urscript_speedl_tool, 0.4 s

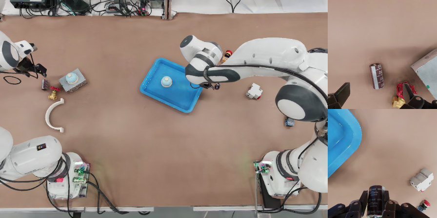R 281 952 484, 55 81 -20, 80 -44 41, 29. L -702 946 543, -1 100 0, 100 1 0, 84. Camera 1045, 0 94 35, 100 0 0

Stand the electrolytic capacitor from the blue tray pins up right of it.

speedl(in_tool([-0.015, 0.061, 0.081, 0.29, -0.42, -0.87]), a=5) # right
rq_move(255) # right
speedl(in_tool([0.000, 0.000, 0.000, 0.00, 0.00, -0.01]), a=5) # left
rq_move(1) # left
